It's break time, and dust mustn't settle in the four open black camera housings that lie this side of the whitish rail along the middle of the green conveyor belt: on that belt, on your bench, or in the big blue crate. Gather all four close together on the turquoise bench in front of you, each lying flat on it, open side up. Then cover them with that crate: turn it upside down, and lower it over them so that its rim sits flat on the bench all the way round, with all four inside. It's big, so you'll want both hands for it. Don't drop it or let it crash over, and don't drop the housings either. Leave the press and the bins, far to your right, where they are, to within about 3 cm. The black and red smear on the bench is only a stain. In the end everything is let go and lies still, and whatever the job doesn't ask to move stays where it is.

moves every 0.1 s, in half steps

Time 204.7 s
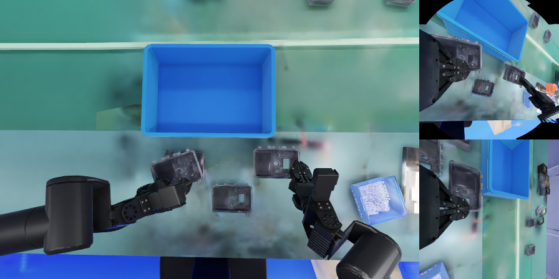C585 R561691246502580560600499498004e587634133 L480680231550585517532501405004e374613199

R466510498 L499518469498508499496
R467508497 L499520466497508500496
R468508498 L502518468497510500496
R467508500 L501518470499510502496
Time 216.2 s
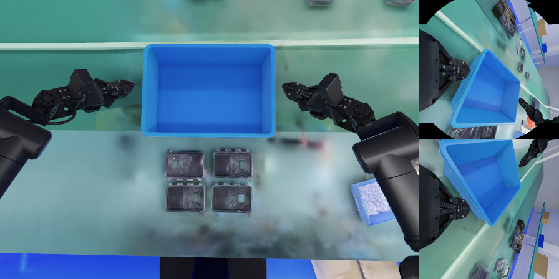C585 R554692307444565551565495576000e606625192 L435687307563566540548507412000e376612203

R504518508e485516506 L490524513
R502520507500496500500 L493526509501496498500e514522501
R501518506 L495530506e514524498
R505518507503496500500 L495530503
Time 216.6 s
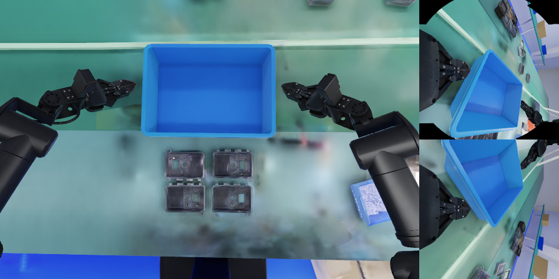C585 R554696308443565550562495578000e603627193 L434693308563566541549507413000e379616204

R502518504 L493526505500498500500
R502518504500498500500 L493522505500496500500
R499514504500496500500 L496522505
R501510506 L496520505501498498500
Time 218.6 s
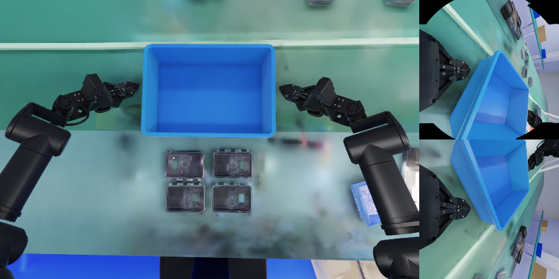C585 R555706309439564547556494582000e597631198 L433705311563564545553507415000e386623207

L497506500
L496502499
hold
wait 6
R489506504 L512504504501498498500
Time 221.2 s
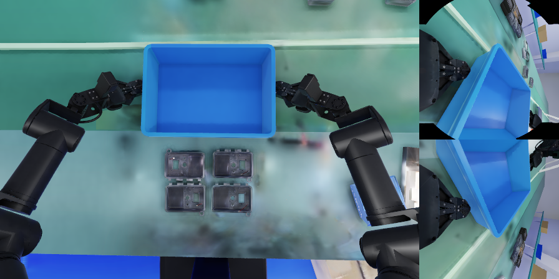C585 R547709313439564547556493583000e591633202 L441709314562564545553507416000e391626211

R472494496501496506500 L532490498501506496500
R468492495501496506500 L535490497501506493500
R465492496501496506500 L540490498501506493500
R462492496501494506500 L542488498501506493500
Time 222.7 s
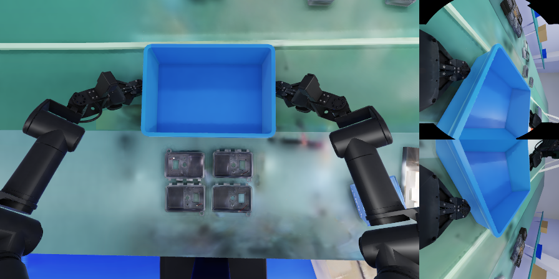C585 R547709313439564547556493583000e591633203 L441709314563564545553507416000e392626211

R457490494502494507500 L549486496502508491500
R457490494501494508500 L549486496501506493500
R457488494501494508500 L549486496501506493500
R457488494501492508500 L549486496502508491500
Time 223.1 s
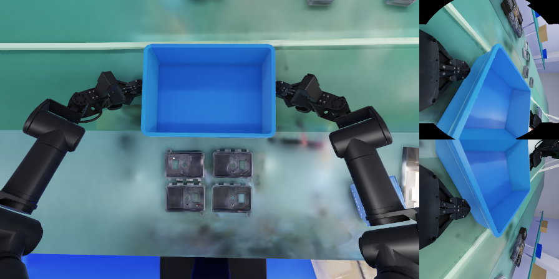C585 R547709313439564547556493583000e591633203 L441710314562564545553506416000e392626211

R457488494502492507500 L549486496502508491500
R457490494501494506500 L549486496502508491500
R457488494501494506500 L549486496502508494500
R457488494502494507500 L549484496502508494500
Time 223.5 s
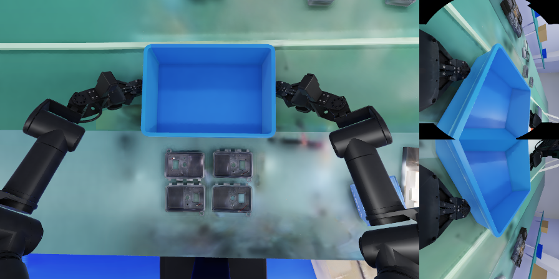C585 R547709313439564547556493582000e591633203 L441710314563564544553507416000e392627211

R457488494501492508500 L549484496502506491500
R457488494501492508500 L549486496502506491500
R457488494502494507500 L549484496502508491500
R457488494502494507500 L549484496502508491500
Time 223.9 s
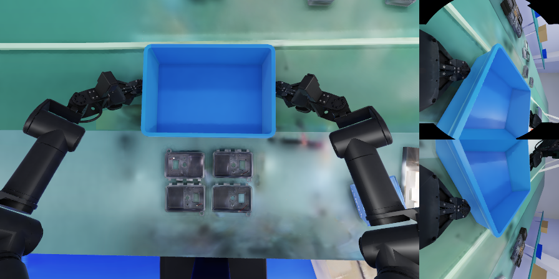C585 R547709313439564547556493583000e591633203 L441710314562564545553507416000e392626211

R457488494501494508500 L548486494502508491500
R457488494501492508500 L549486496502508491500
R457488494501492508500 L549484496502508491500
R457488494502494507500 L549484496501506493500
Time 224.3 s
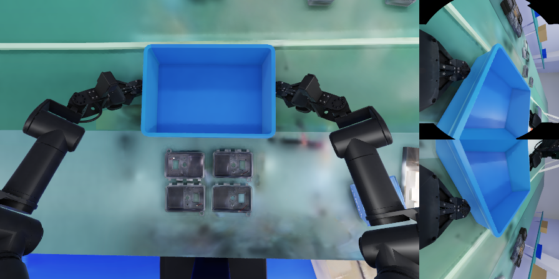C585 R547709313439564547556493583000e591633203 L441710314563564544553506416000e392627211

R455488495502494507500 L549486496502506494500
R455488495502494507500 L549484496503508492500
R457488494501494508500 L549484496502508491500
R458488495501494508500 L548484494502508491500
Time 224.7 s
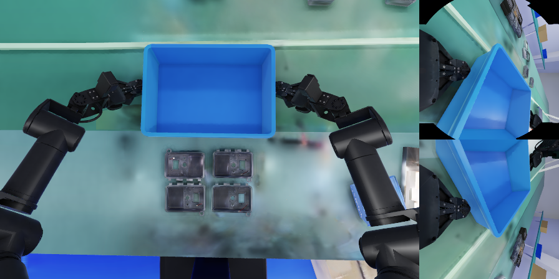C585 R547709313439564547556493583000e591633203 L441710314562564545553507416000e392626211

R457488507501494506500 L549486506502508491500
R457490519501494506500 L549486518502508491500
R457488522502494507500 L548484523502506494500
R456478517507492508500 L549474518506506492500
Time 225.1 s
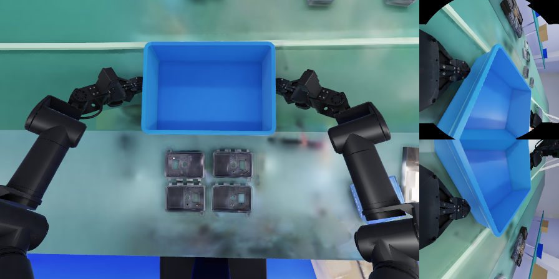C585 R547710316439564547556493582000e589633205 L441710317562564544553507416000e394627213

R456468514511490509500 L549466516512508491500
R455452505519488508500 L549450508520512490500
R457442497527486508500 L548438500527514491500
R458436495532486508500 L548432497533516490500
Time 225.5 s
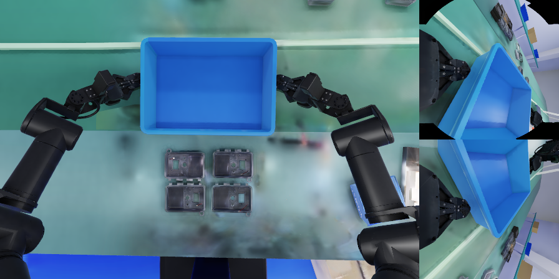C585 R546703318437557552553482583000e590633204 L440703319564558551550519416000e392626212

R462436500535486504500 L550432498533516490500
R462436506535486504500 L549432506533514493500
R463436511535488504500 L548432510535514494500
R464438513534488502500 L551434510535514494500
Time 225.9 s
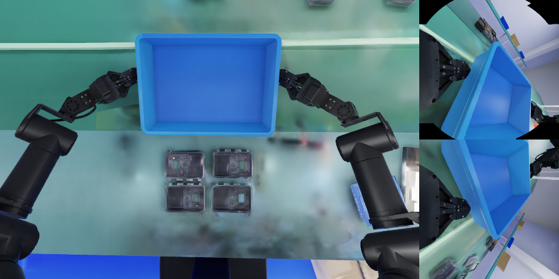C585 R546693320435545561548462579000e592633201 L441693321566546559545538420000e390626209

R463440511533488500500 L548436510534514496500
R461442510533488500500 L547438509534514496500
R461442510534488499500 L547438509535512497500
R462444503535488497500 L546442503534512499500
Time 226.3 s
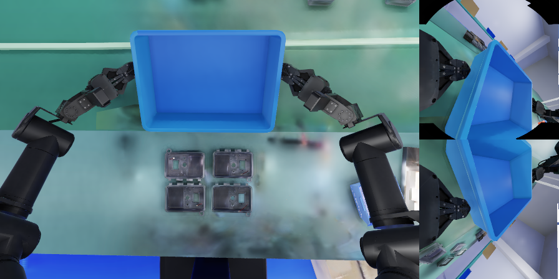C585 R546685323434534567542443570000e592633202 L441685324567535566540557429000e390627209

R462446496535488497500e488508503 L547442496533514500500
R461450482534488496500e493510492 L545446485533514503500
R460452473532488498500 L542448472533514503500
R462462465525486497500 L543456465527514501500
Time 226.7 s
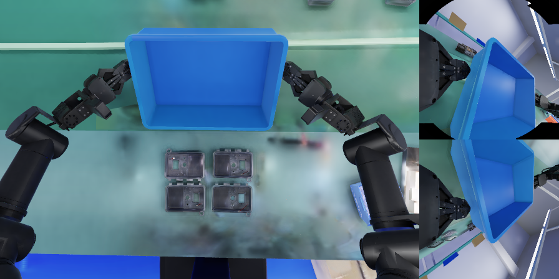C585 R546678321434524571535427558000e592634200 L440678322567525570533574441000e388626207

R467468464521488496500 L547464460521514499500
R467470464520488498500 L547466460520514498500e492506478
R466474468516488500500 L544470466517512498500e495508483
R468476467516490500500 L544472466517512498500
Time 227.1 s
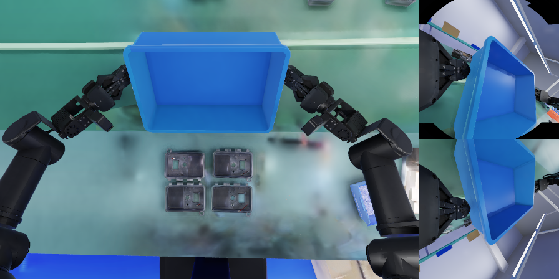C585 R546675317433519572530419550000e595633197 L441675318569519570528582450000e385625204

R466474463520490498500 L543472462517512501500
R465474457520488498500 L542470459517512501500
R466478463516488500500 L540474465514512498500
R467480464514488498500 L540476465514512498500
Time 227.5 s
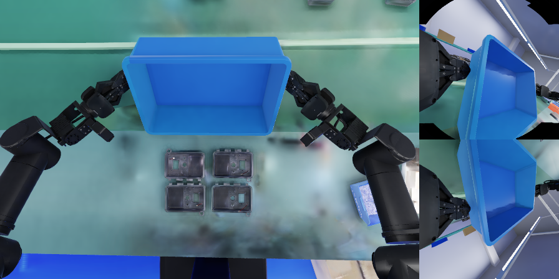C585 R546673312432515572525412541000e598633194 L441673313570516570523588458000e382624200

R467480461518488496500 L538476461518512499500
R468480457520488498500 L538476459520512500500
R470482464513488500500 L537478466514512498500
R470484464514488498500 L536480467513512500500
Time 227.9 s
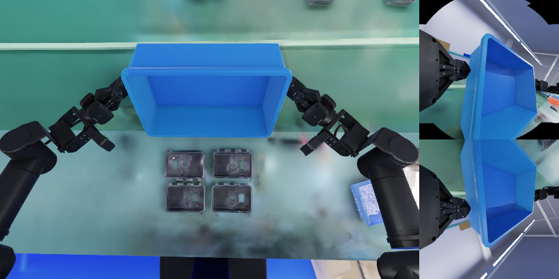C585 R546671307430510571519407532000e600632191 L441672308571511569517593467000e380623198

R471484459518490496500 L535480462517512501500
R471486456518490496500 L533482458517510501500
R473488466511490499500 L533484468511510499500
R475490467511490499500 L532486466513510500500
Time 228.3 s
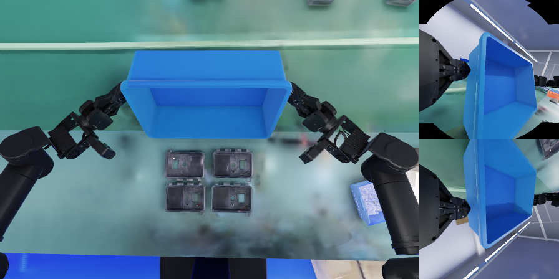C585 R545670302429506570514404523000e602631188 L441671303573507568512597477000e378621195

R475490460517490495500 L531488461517510501500
R476492456518490496500 L531488458517510501500
R476494466511492499500 L530490468511510499500
R478496467511492499500 L529492467513510500500
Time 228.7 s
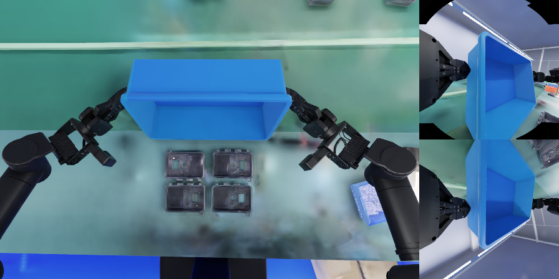C585 R545670297427502569509401512000e603630185 L442670298574503567507599488000e376620192

R479498463517492495500 L528494461516508502500
R479500458517492495500 L527496460516508502500
R479500465510492497500 L527496465511508499500
R480502467510492497500 L526498467510508500500
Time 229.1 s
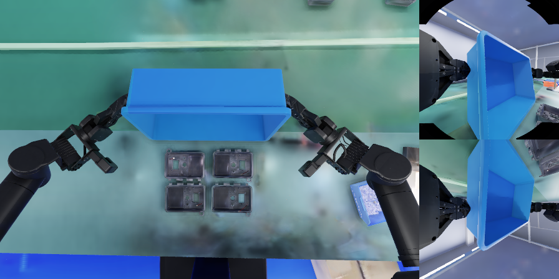C585 R545670292426498567504400502000e604630182 L442670293576499565503600498000e375620190

R481504462515492497500 L525500461516508502500
R480504464514494496500e495508481 L524502463514508501500
R483504464507494498500 L524502463506508499500
R483504461 L522500459501506498500
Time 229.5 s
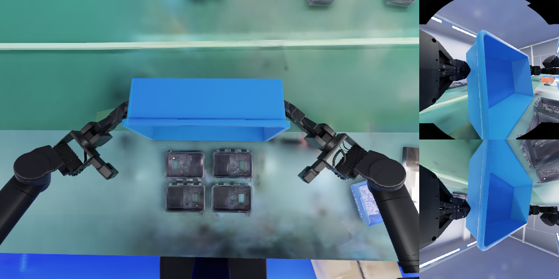C585 R545670287424495565501400494000e605630179 L442670288577496564500600506000e374619188

R482504465 L523500465
R486504479500496500500 L520502478
R490508487 L517504488501504498500
R493510492500498500500 L512506491
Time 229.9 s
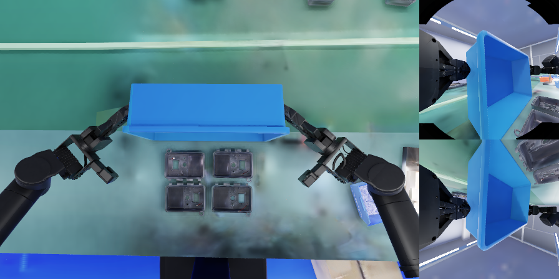C585 R545671285424495565500400493000e605630177 L442671286577495564500600507000e373618186

R498510496 L506510492
R502510497500500500500 L501510496498500499500
R507506501501502498500 L494506501499498502500
R513502503487500497500 L488504503485500503500
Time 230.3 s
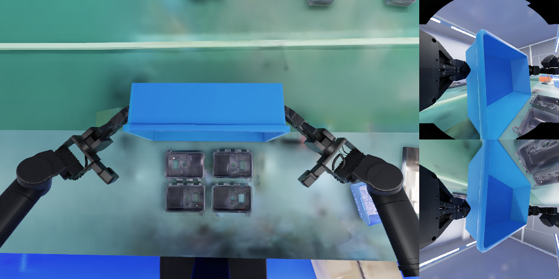C585 R545673285424497565500400495000e606629177 L441673285577498563499600504000e373618186

R517502501472498496500 L482502504473502505500
R518496506469496494500 L485494509471504505500
R513494510468496495500 L490492513471504505500
R510492513470496496500 L492492517471502505500
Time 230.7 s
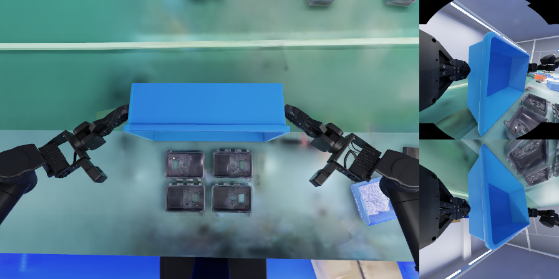C585 R548673286423515562497402519000e609625179 L439673286579515560495598481000e371613188

R507496513469496494500 L494494518469502506500
R504496514469496494500 L498494516469504504500
R504494514470496496500 L496492518469504504500
R500496513470496496500 L502494517471502505500
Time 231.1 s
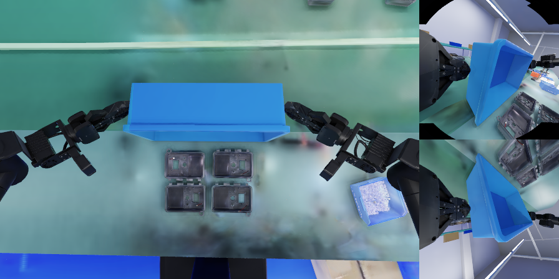C585 R548673288422532553492410543000e611621184 L438673289579533552491590457000e371611191

R494496513469496494500 L508492516471502505500
R491496508471498495500 L513496510472504503500
R488496506477498497500 L512494507478504503500
R490498500484498498500 L509496505483502502500
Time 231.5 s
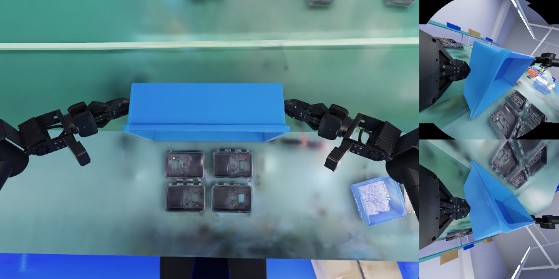C585 R546673289422544544489420559000e611619187 L440673290579544542487579441000e371611194

R492496501493498499500 L509496505494500501500
R493496499 L512496501
R493496499 L511496499500502497500
R491496498 L511498496e504512498
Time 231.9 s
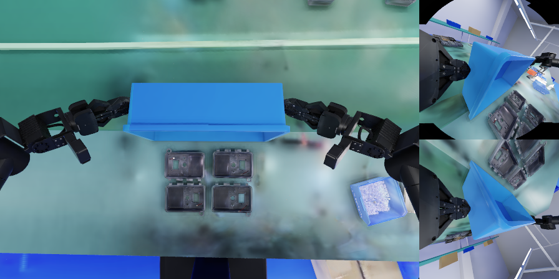C585 R545673289422546543488422561000e611619188 L441673290579545541486579440000e372611195

R488496496500498503500e494510498 L514498498
R487496494e493512499 L518496496
R484496495 L519494495
R481494492502496504500 L522494492501504496500
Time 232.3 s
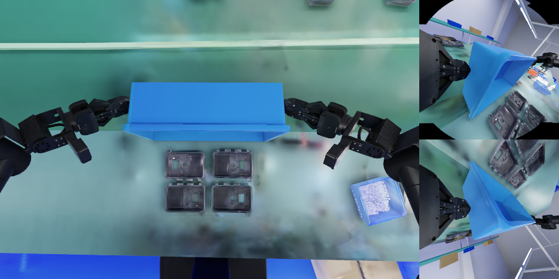C585 R545673289422545543488422561000e611620188 L441673290579546541486578439000e372612194

R479494491502496504500 L526492490501506496500
R476494489501494506500 L529492490501506493500
R474492487501494506500 L530490488501508493500
R471492488501494506500 L534490486501508493500
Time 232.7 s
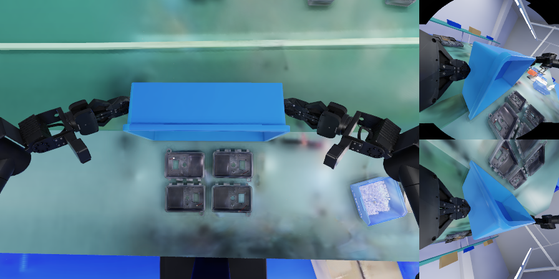C585 R545673289422545543488421561000e610620188 L441673290579545541487578439000e372612194

R470492486501494506500 L536490487502508494500
R470492486501494506500 L536490487502506494500
R470492486501494506500 L534490486499506494500
R470492486501494506500 L535490484499508494500
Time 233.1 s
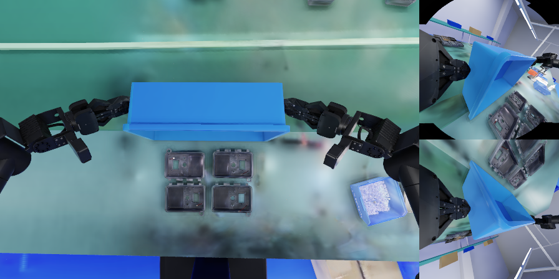C585 R545673289422545543488421561000e610620188 L441673291579545541487578439000e372612194

R470492486501494506500 L535488484501508493500
R470492486501494506500 L535490484501508493500
R470492486501494506500 L535490484501508493500
R470492486501494506500 L534488486501508493500
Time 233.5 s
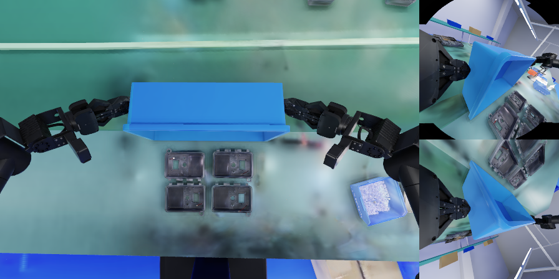C585 R545673289422545543488421561000e610620188 L441673290579545541487578439000e372612194

R470492486501494506500 L534488486502508494500
R470492486501494506500 L534490486502508494500
R470492486501494506500 L534490486501506493500
R471484482506492505500 L535482482505508494500
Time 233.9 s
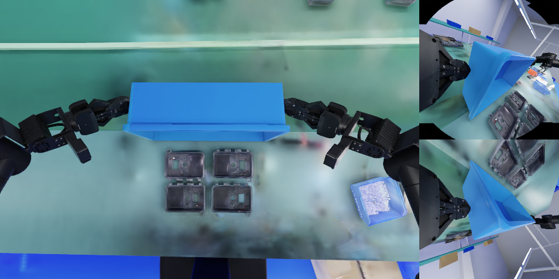C585 R545673289422545543488421560000e611620187 L441673290579545541486579440000e372612194

R472476478511492506500 L534474476509512495500
R473472466513488506500 L533470468512514494500
R474468462515488504500 L534466463516514492500
R474468462518488504500 L533466462518514494500
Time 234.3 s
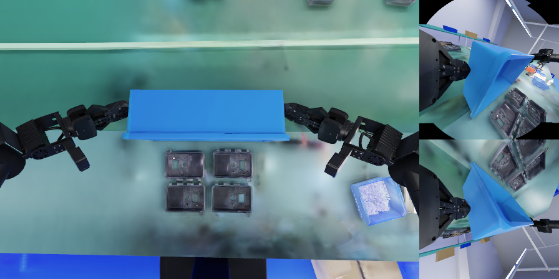C585 R545671285421543544484417553000e613618185 L441671286580543541482583448000e370609192

R476470463518488504500 L531468461517512495500
R477472461518488504500 L528470461517512495500
R480472461518488504500 L527470463518512494500
R480474467512490504500 L526474470512510494500
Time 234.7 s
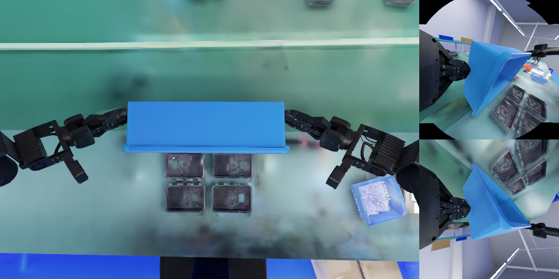C585 R545669280420539545480412543000e615615181 L441669281581540542478588458000e367605188

R482476468513490503500 L525476469512510494500
R483476464516490502500 L523476467517510495500
R484478462516490502500 L521476463515510497500
R485480470513492503500 L521478471511508496500
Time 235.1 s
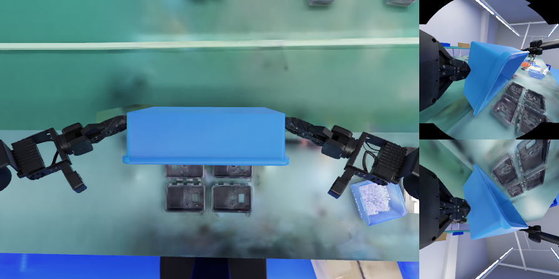C585 R545667274418537545477408533000e617612177 L441667276582537542475591468000e365602185

R485482470513494503500 L522480472512508494500
R485482468514494501500 L522482469515508497500
R486484463514492501500e505492474 L521482463515508497500
R486486466513492503500e502498478 L520484468512508497500
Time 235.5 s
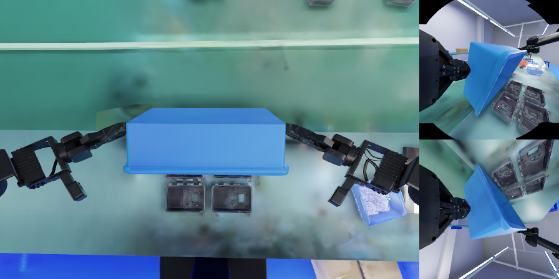C585 R545666270418534546474406522000e619609173 L441666271583534543473594479000e364597182

R486486466512492504500 L520486468512508497500
R484486465514492501500 L520488465514508496500
R486488463516494500500 L519490459512508497500
R486488466512494501500 L520490465511508499500
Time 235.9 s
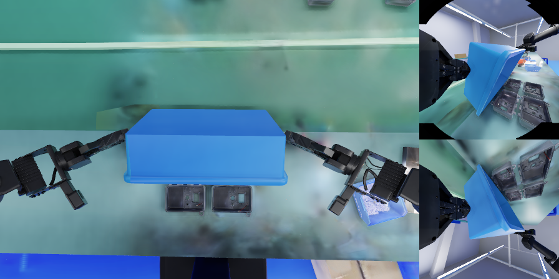C585 R545665265417531547471405512000e619607169 L441665266584531544470595489000e363593180

R487490464510494500500 L520492465511508499500
R487492464513492500500 L520492462512506497500
R487492462514492501500 L519494459512506497500
R486492466512494501500 L519494464510508497500
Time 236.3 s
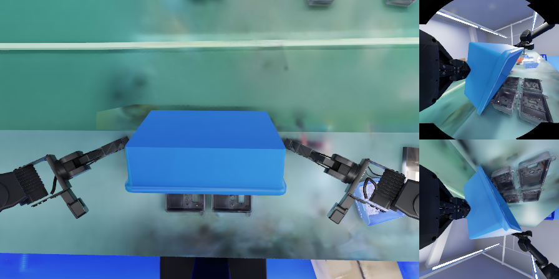C585 R545665259416529546468405501000e620606164 L440665261585529545468595500000e362588178

R486494466512496501500 L519496464511508499500
R487494464513494500500 L520496462514506498500
R487496462513494500500 L519498459514506498500
R486496466511494499500 L520498462510506497500
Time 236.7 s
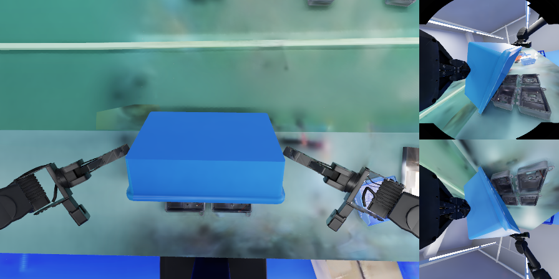C585 R545666254416527547466406492000e618607157 L440665256585526546466593511000e361585177

R486496466513496500500 L520500462508506499500
R487498464514494498500 L519500459513508500500
R487500462513494500500 L519502459513508500500
R488498467511494499500 L519500464508506499500
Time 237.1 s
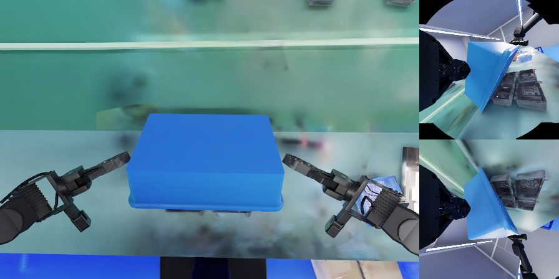C585 R545667248416525548463409481000e617608151 L440667250585525546463591520000e361582176

R486498466511496499500 L519502464510506500500
R486500466514496498500 L520502462513506500500
R486500463513494500500 L521502461513506500500
R485498468510494500500 L521502463511506499500
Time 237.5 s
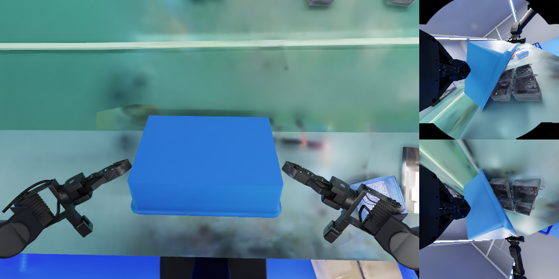C585 R545669243416524548460413472000e614609145 L440669245585524546460586530000e361582175

R484498469511496499500 L521500463511506499500
R482498468514494498500 L521500463513506500500
R482498465514494498500 L523500462513506500500
R482496471513494500500 L523498467510506497500
